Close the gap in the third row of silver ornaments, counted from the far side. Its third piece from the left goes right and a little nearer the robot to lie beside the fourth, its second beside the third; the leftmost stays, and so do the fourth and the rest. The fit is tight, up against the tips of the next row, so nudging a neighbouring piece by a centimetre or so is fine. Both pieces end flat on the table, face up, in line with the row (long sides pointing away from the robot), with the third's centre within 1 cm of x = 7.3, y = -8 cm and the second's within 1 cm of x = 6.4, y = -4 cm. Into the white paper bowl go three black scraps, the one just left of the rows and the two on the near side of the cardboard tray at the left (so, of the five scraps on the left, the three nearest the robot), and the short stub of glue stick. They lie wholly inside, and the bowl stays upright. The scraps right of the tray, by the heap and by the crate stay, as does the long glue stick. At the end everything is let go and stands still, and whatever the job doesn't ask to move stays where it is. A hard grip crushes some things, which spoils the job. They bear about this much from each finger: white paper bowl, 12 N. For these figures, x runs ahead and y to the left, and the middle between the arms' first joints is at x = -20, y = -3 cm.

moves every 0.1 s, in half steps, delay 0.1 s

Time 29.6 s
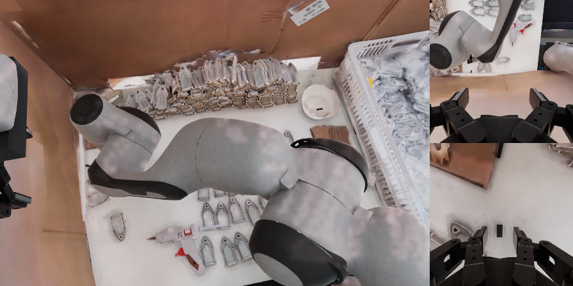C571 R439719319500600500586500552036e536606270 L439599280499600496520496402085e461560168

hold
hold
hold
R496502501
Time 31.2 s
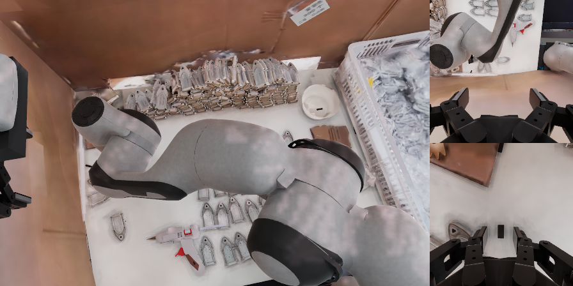C571 R439722318501600498586500551036e535608270 L439599280499600496520496402085e461560168

R478522510
R478522510
R480522510
R480522510
R480524510
R480524510
R480524510504498501464
R480522510504498501464
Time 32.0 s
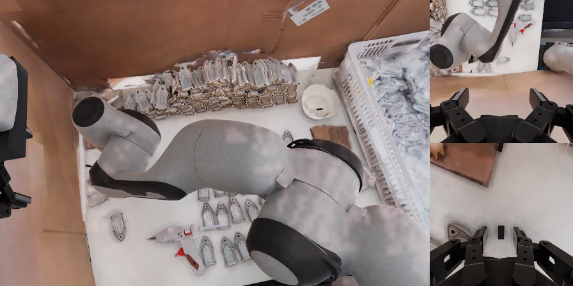C571 R439722318501600498586500551036e535608270 L439599280499600496520496402085e461560168

R480522510504498501466
R484526509502498500481
R489520506502498500492e488528500
R489520506502498500492
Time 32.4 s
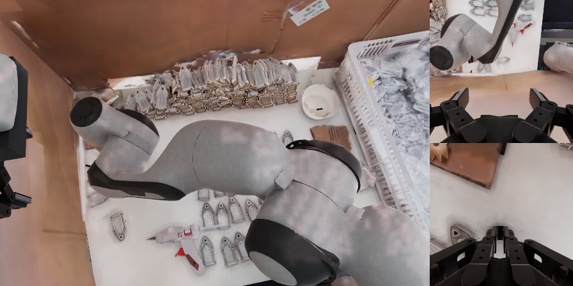C571 R438722318501600499586500551009e535609270 L439599280499600496520496402085e461560168

R489520506502498500492
R489520506
R489520506
R489520506
R489520506
R489520506
R489518506
R489516506
R489516506
R500500500500500500492
hold
R500498500
R502496498
R502496498
R504494499
R504492499
R507490497
R507488497
R507488497
R507488497
R507488497
R507488497
R507488497
R507488497
R507488497
R507488497
R507488497
R511470498
R513452498
R526416501
R540380504
R576374508498512498492
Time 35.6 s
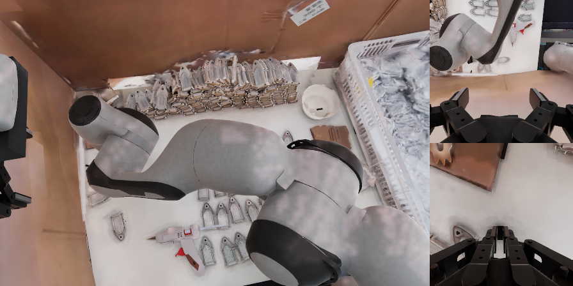C571 R438719319500600500586500551009e536607270 L439599280499600496520496402085e461560168

R608380510498526498492
R648412512498546498492
R677442511496562497492
R697466513498570500492
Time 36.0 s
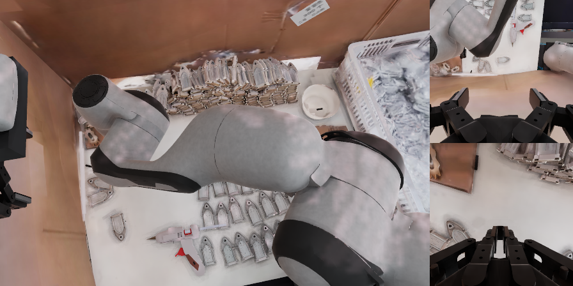C571 R449705324501600502592499539009e544595269 L439599280499600496520496402085e461560168

R707476517500574502492
R709478515502576502492
R707474515502576502492
R701470512502578502492
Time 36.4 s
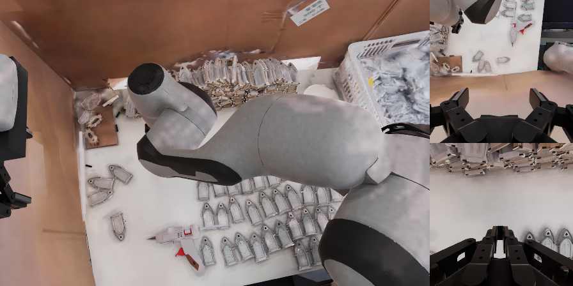C571 R476704331502600503600498504009e555582266 L439599280499600496520496402085e461560168

R697468513501578504492
R693468514503578505492
R692470516503578505492
R690472516503578505492
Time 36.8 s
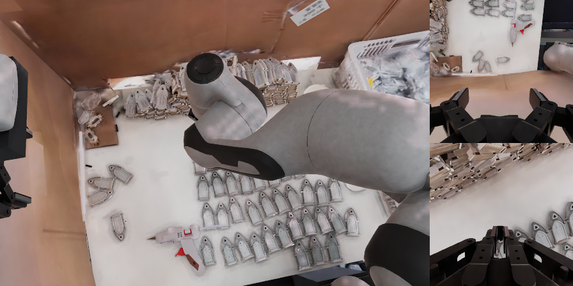C571 R504703337504600504594497467009e565574262 L439599280499600496520496402085e461560168

R686472515503578507492
R684474517505576507492
R682474516505576507492
R676474517505580507492
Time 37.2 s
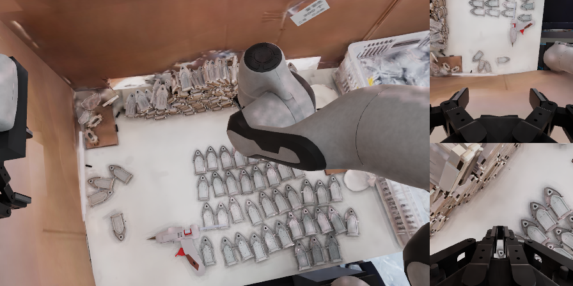C571 R532702343506600505576498434009e573569259 L439599280499600496520496402085e461560168

R668474515505582507492
R644476515505584507492
R623478515507584507492
R606480518505564507492
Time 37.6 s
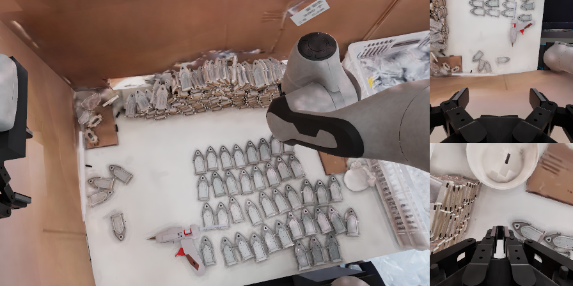C571 R558701349509600505544501410009e579567258 L439599280499600496520496402085e461560168

R599482523503544507492
R596484541502526509492
R594484561500516508492
R575504575501508506492
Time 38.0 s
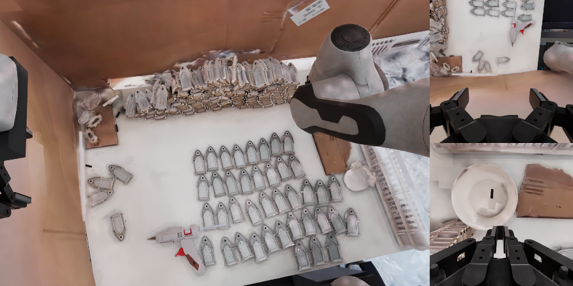C571 R574700353509599505523503403009e582567259 L439599280499600496520496402085e461560168

R558526582499502506492
R534556559497500506492
R515576537495500505492
R503576517497500506492
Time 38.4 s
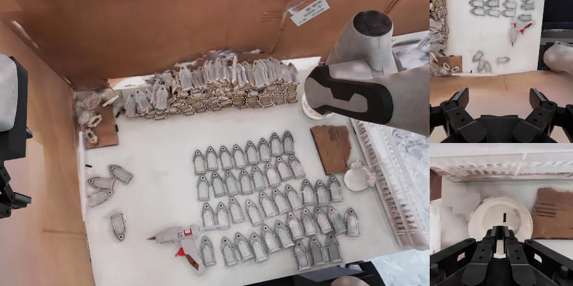C571 R583703363509599506520504402009e584571265 L439599280499600496520496402085e461560168

R499564508499498506492
R497542504501498506492
R497524504501498506492
R499510504501500506492
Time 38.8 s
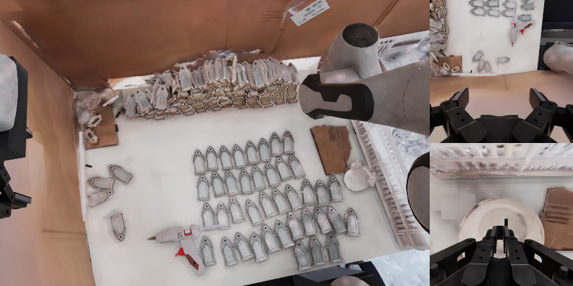C571 R583713363510599505521502402009e582576272 L439599280499600496520496402085e461560168

R499504506500500508492
R499500506500500508514
R499498506501500506512
R501498506501500506512
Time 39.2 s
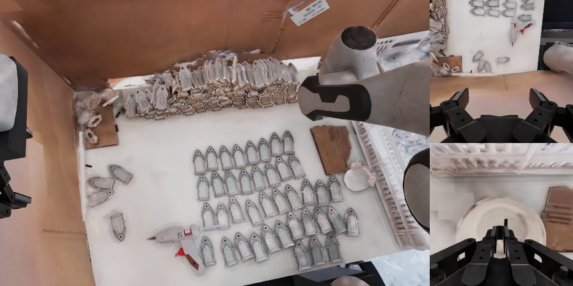C571 R583715363510599504520502402013e582577273 L439599280499600496520496402085e461560168

R501498506501500506500
R501498506
R501498504
hold
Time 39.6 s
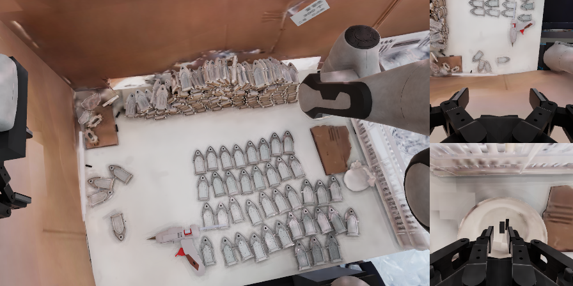C571 R583714364507600505520503402020e582577273 L439599280499600496520496402085e461560168

hold
hold
hold
hold
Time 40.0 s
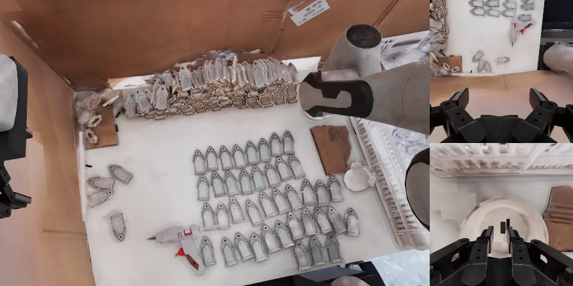C571 R583714364507600505520503402020e583577273 L439599280499600496520496402085e461560168

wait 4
R501482496
R501464494
R494428480
R489394463
R449396423
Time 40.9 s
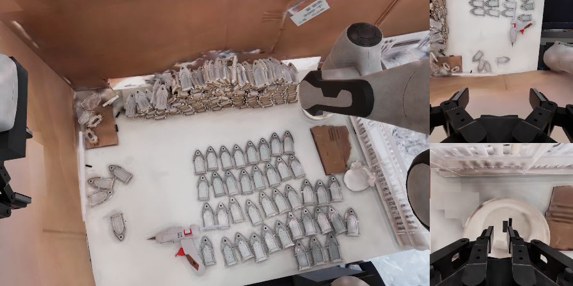C571 R583712365506600506521504402020e582575271 L439599280499600496520496402085e461560168

R415412388
R373444374497504506510
R348470376496508509510
R337486394495512515509
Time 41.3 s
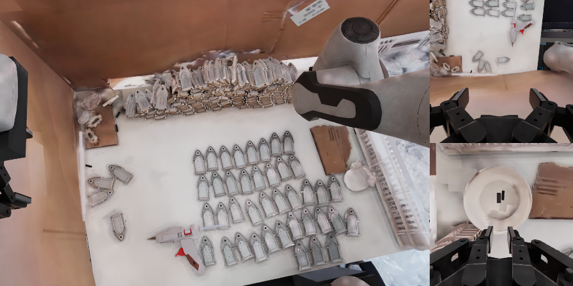C571 R569701356503600506521505402026e581569262 L439599280499600496520496402085e461560168

R333492415496514520500
R334494432498514520500
R336494441498516520500
R335496444499516518500
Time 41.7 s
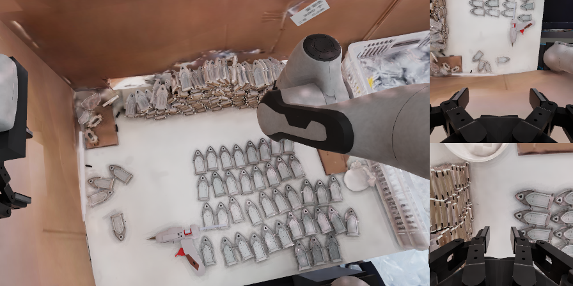C571 R542701345493600504517505402030e577567257 L439599280499600496520496402085e461560168

R335498446497516518500
R332502450497516518500
R327506457496516520500
R324510461496514520500
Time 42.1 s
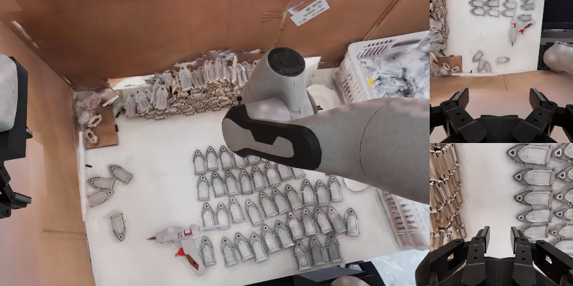C571 R516700337482598503511505401030e572568255 L439599280499600496520496402085e461560168

R324512465496514520500
R324514465496514520500
R322512464496516520500
R320512464496516520500
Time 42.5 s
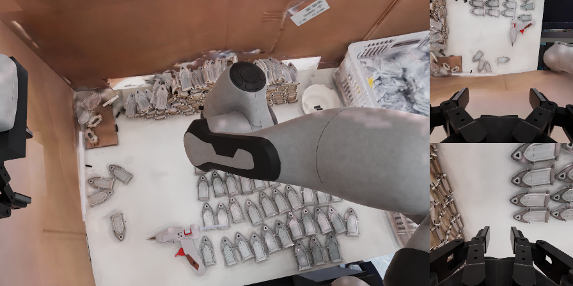C571 R490701331471596503506505400030e565571257 L439599280499600496520496402085e461560168

R318510463496516520500
R315510465496514520500
R315510465496514520500
R315510467496514520500
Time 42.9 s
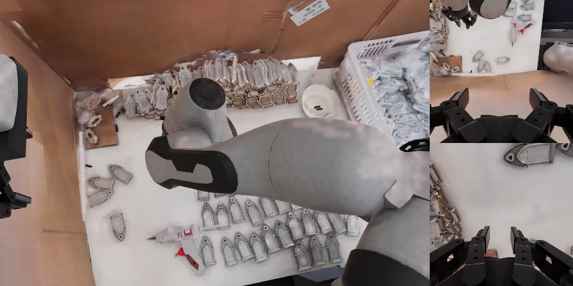C571 R463701324462592504500504400030e555578260 L439599280499600496520496402085e461560168

R313510467496514522500
R311510466497516526500
R309512466496518530500
R321528468495516526500
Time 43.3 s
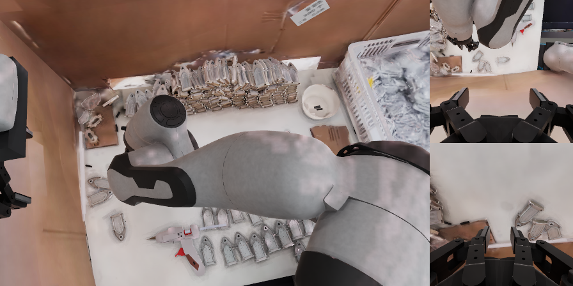C571 R437702318451587505494503400030e545587261 L439599280499600496520496402085e461560168

R333542470496512520500
R363552480498508512500
R390558489499506506500
R423552498500506502500
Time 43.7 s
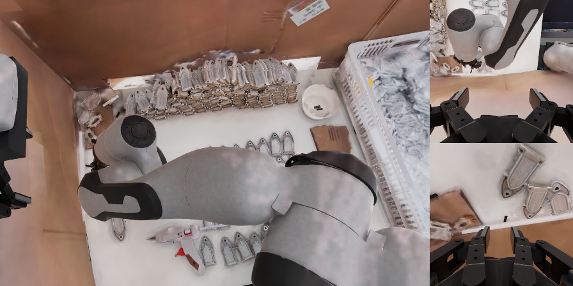C571 R416708313444582506489500401030e534600262 L439599280499600496520496402085e461560168

R445542502
R461528501
R471516501
R478506498e491520502
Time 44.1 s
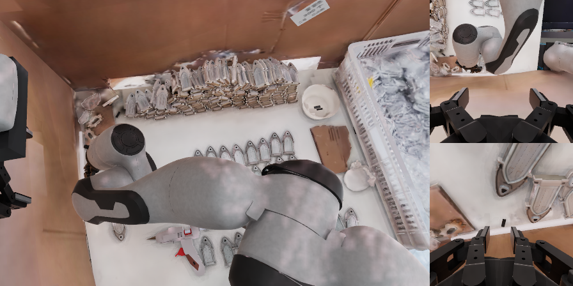C571 R409717313443582506488499401030e528610261 L439599280499600496520496402085e461560168

R482502497
R485498495
R485494495
R487492493
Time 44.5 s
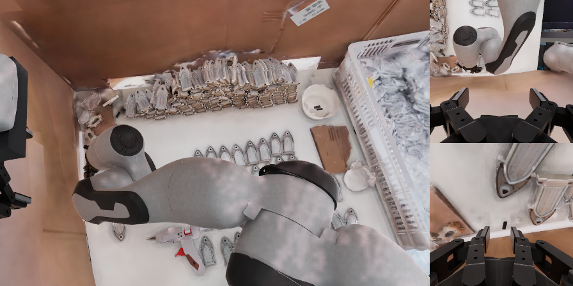C571 R408718313443582507487499401030e527612262 L439599280499600496520496402085e461560168

R487492493
R487492493
R487492493
R489494494
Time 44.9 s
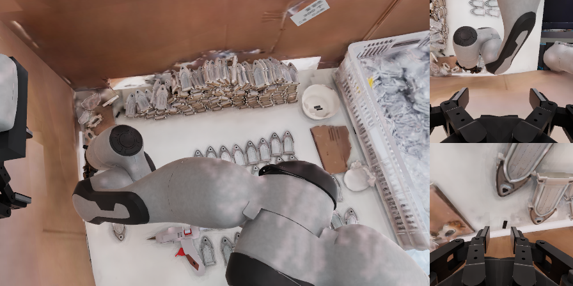C571 R408718313443582507487499401030e527612262 L439599280499600496520496402085e461560168

R493496495
R496500497
hold
hold
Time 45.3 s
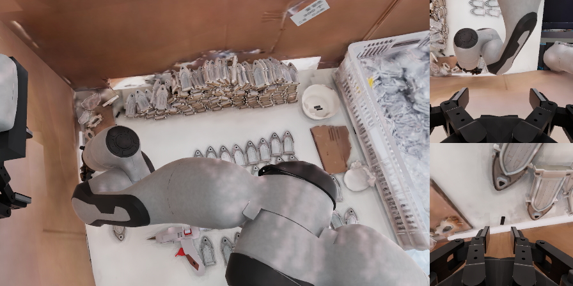C571 R406717313443582507487500401030e527612262 L439599280499600496520496402085e461560168

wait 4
R499502496
R496510491500498500500
R496514489
R496518491
R497520495
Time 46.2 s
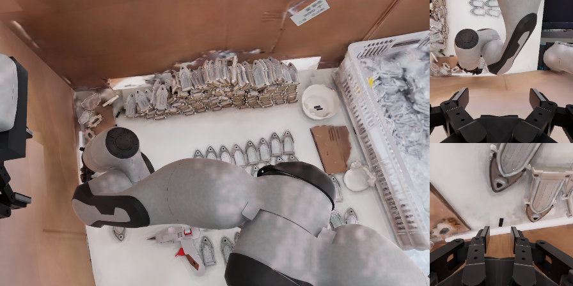C571 R406718312444582507487499401030e527613262 L439599280499600496521496402085e461560168

R496518499
R496516501
R496514501
R496508499e498508502
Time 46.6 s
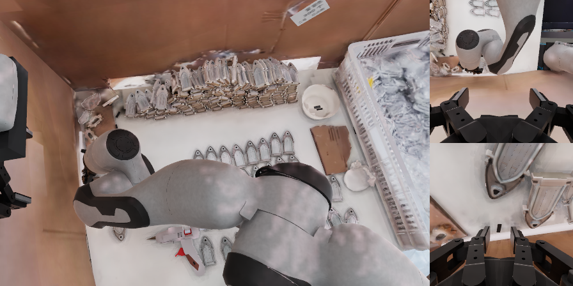C571 R406721311444583506487499401030e526614262 L439599280499600496521496402085e461560168

R496508499
R496508499
R496510499
R496510499
R498510500
R498510500
R498512500502498502470
R498510500502498502470
R498512500502498502472
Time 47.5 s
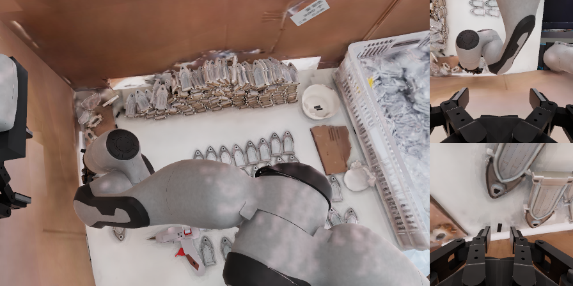C571 R406721312444582507487499401020e526615262 L439599280499600496521496402085e461560168

R499512494500498500487
R500514490
R501512494500498498495
R501512494500498498495
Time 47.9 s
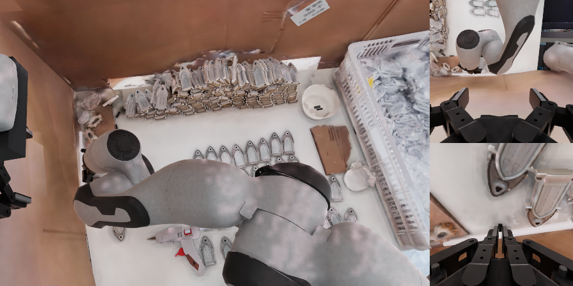C571 R405721312443582507487500401005e526615262 L439599280499600496521496402085e461560168

R501512494
R501512494
R501512494
R501512494
R503512494
R503512494
R503512494
R503514494
R500500500500500500495
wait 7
R504482501
R506462501
R524426504
R541388510
R594380520500496492495
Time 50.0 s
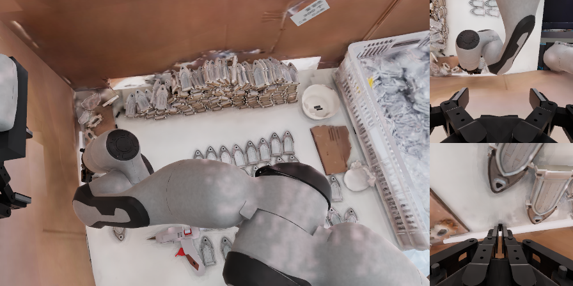C571 R405718312442581508487500401005e527613262 L439599280499600496521496402085e461560168

R648388524499494484495
R698420527499490475495
R727448525499488471495
R739468519500486469495
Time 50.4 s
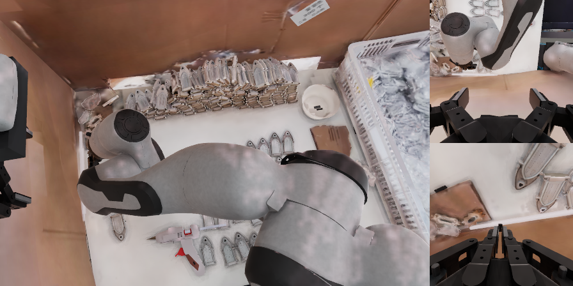C571 R418706319445583508488502401005e535600264 L439599280499600496521496402085e461560168

R737476514500486469495
R732478511499486471495
R728474511499486471495
R726472512501486474495
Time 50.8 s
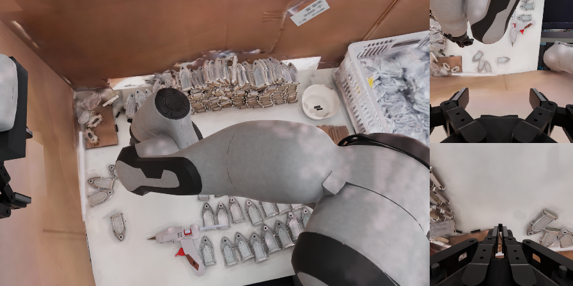C571 R447705326456590506494503400005e548587265 L439599280499600496521496402085e461560168

R725472514501486474495
R725472514501488474495
R725472514501488472495
R723472514501488474495
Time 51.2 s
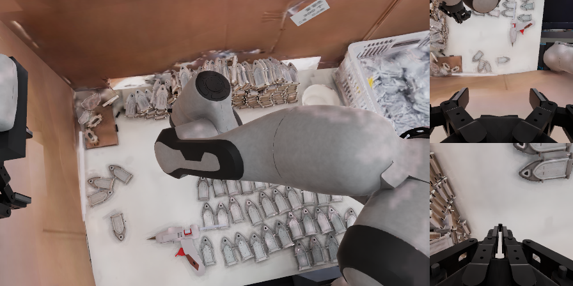C571 R475705332467594505500505400005e559578264 L439599280499600496521496402085e461560168

R721472513501488474495
R720472511501488476495
R718472511499490475495
R716472508499490475495
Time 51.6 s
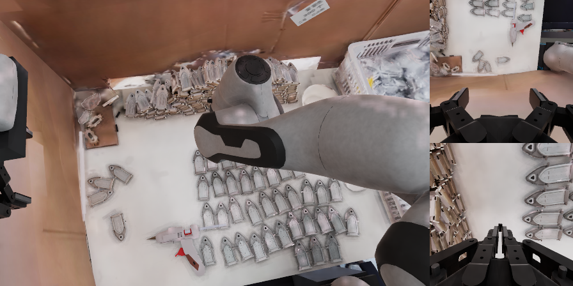C571 R504705339479598505506506400005e567572261 L439599280499600496521496402085e461560168

R712472508498490477495
R710472507500490478495
R706472506500490478495
R500500500500500500495
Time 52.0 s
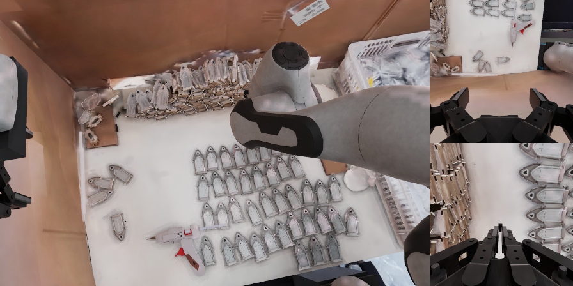C571 R526704345488599505511506401005e573570260 L439599280499600496521496402085e461560168

R500500500500500500495
R479498492
R491498494
R505498497500506502495
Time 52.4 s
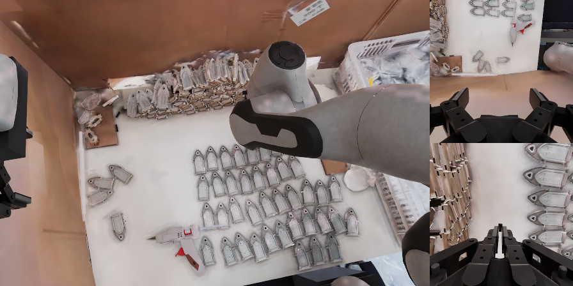C571 R526704346490599505515507401005e573570261 L439599280499600496521496402085e461560168

R511496496500508502495
R511494496500508502495
R511494494500506502495
R511496494
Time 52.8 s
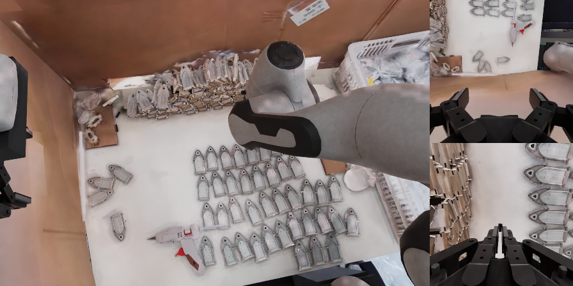C571 R525704346490599505514507401005e573570261 L439599280499600496521496402085e461560168

R511496494
R511496494
R509494494
R507494493
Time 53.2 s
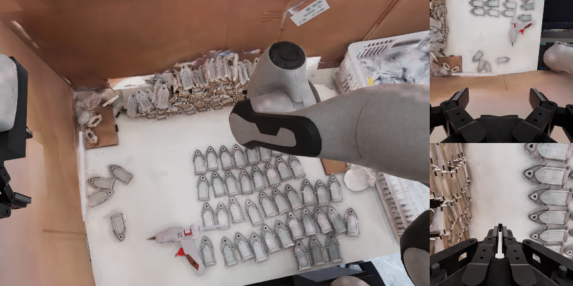C571 R526705346489599505512507401005e573570261 L439599280499600496521496402085e461560168

R501492492
R497492493
R493494495
R493496497
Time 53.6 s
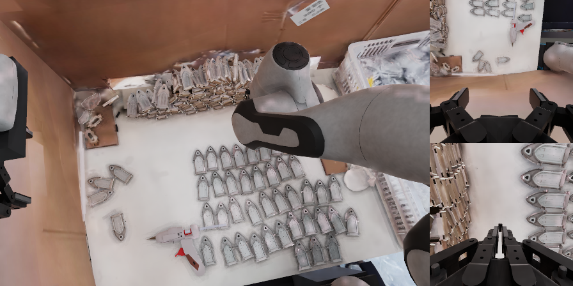C571 R528704345489599506511507401005e573570260 L439599280499600496521496402085e461560168

R493498497
R494500497
R496502499
hold
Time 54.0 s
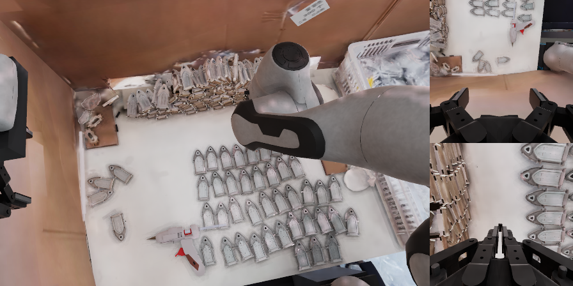C571 R527703345489599506512507401005e573569260 L439599280499600496521496402085e461560168

hold
hold
R512492488
R523484476
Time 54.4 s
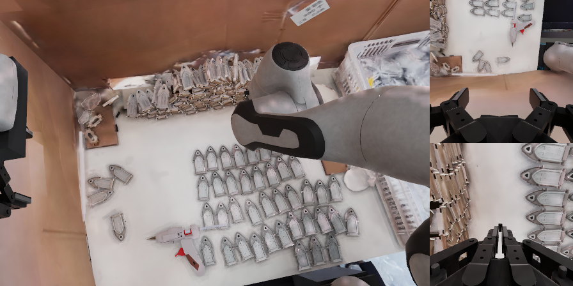C571 R527703345489599506513507401005e574569259 L439599280499600496521496402085e461560168

R549474467
R575464461
R608464476499500494495
R632468488500496488495
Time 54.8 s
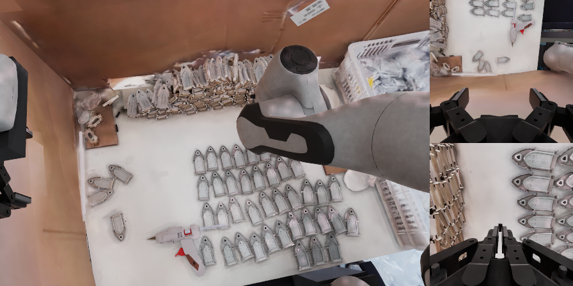C571 R532701341489599505513507401005e576567256 L439599280499600496520496402085e461560168

R650478504499494482495
R660486516498492477495
R662494527499492475495
R662496535499492475495
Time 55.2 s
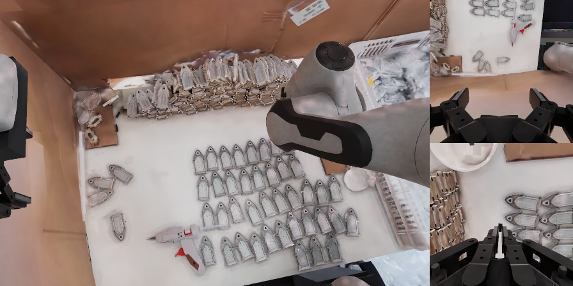C571 R552698342495600505515506401005e582564252 L439599280499600496520496402085e461560168

R648500546498492477495
R636500556498492479495
R605504581497494485495
R582510603496496487495
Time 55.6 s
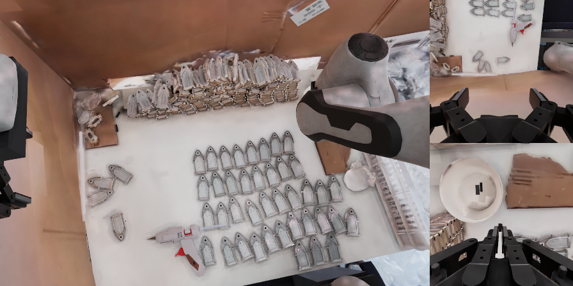C571 R573697347502600506518505402005e585564253 L439599280499600496520496402085e461560168

R556536612496496489495
R540562611496498491495
R525588582495498493495
R518604556495498495495
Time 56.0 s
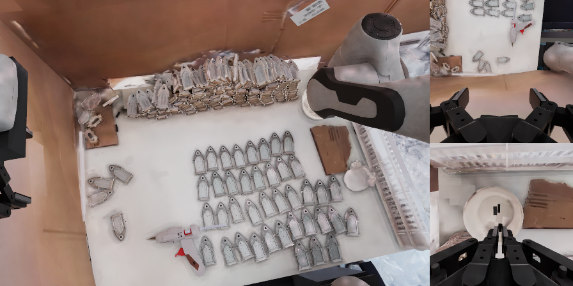C571 R581698359505600506520505402005e585567260 L439599280499600496520496402085e461560168

R512596535
R507582526
R506560522
R504544521
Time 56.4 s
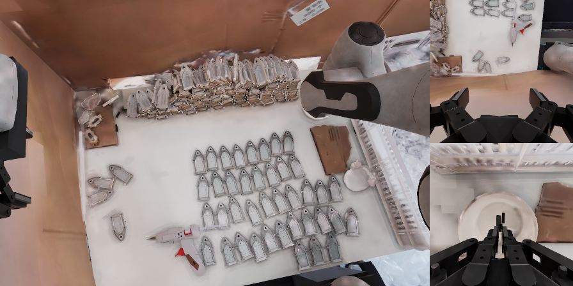C571 R582711362506600504521503402005e583574270 L439599280499600496520496402085e461560168

R504530521
R504526521
R504520521500502500514
R504520521500502500512
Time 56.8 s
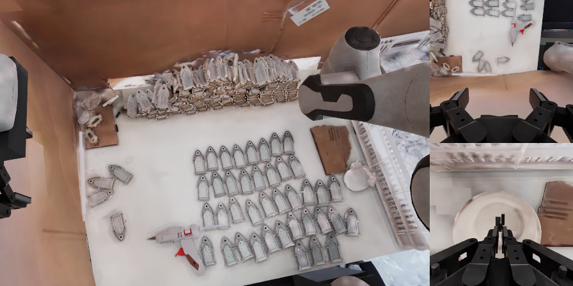C571 R582714362507600504521503402005e583575271 L439599280499600496520496402085e461560168

R506518522500500498512
R506518522
R506518520
R506518520
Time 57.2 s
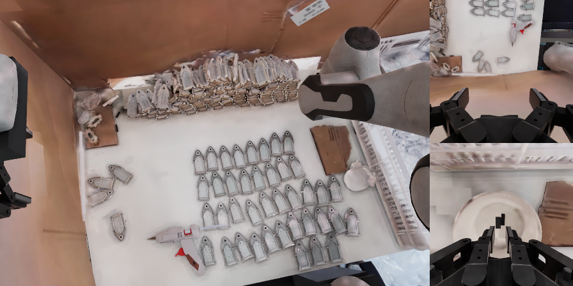C571 R582714362506600504520503402017e583576272 L439599280499600496520496402085e461560168

R505516517
R505514515
R502508509
R501502504
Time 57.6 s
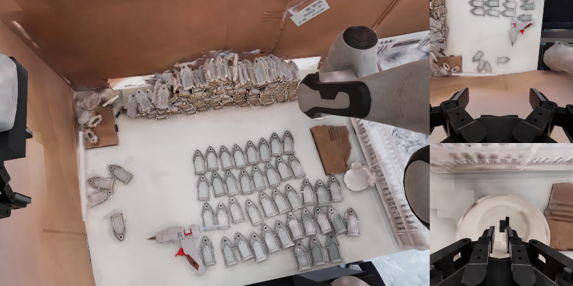C571 R582716364507600504520502402017e583577274 L439599280499600496520496402085e461560168

R500496500
R501492496
R501492496
R503492494
